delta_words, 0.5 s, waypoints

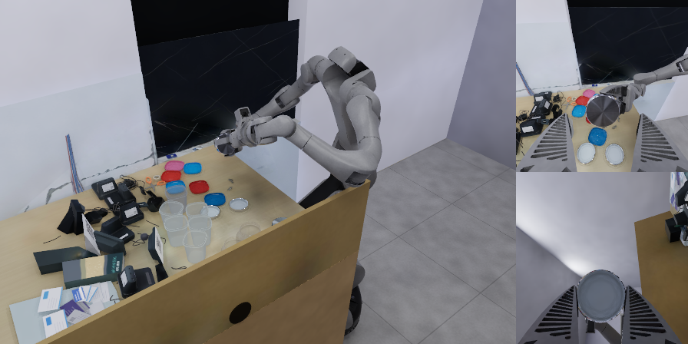R -132 955 1596, -17 -41 -89, 16 89 -44, 81. L -99 891 1525, -36 55 76, 91 0 42, 119. Camera 1294, 0 56 83, 100 0 0

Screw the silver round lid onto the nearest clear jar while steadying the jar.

R left 4 up 7 away 6 tipnear 3 cw 2 tipright 6 close 4 L right 0 tipaway 0
